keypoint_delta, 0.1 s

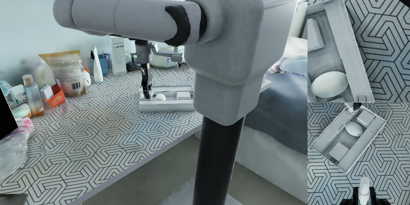R 185 378 1162, -44 83 -35, -63 0 78, 16. L -20 534 946, 9 100 -2, -22 0 -98, 42. Camera 613, 0 52 85, 100 0 0

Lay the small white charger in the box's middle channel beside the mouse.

R500500500490500512509500488 L556503534512500519492499494
